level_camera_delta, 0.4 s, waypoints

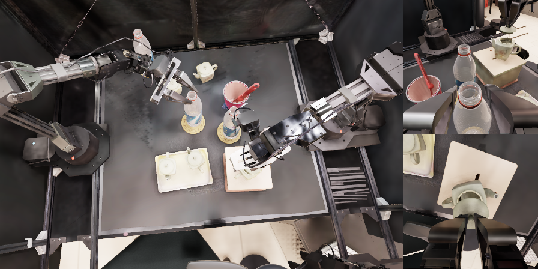R 140 699 131, 1 100 -1, 94 -1 35, 7. L -41 693 345, 85 35 -39, -42 2 -91, 35. Camera 933, -1 95 30, 100 1 0

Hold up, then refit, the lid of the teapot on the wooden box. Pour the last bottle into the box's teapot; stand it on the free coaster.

R500500500500500500493 L501511502497500503465
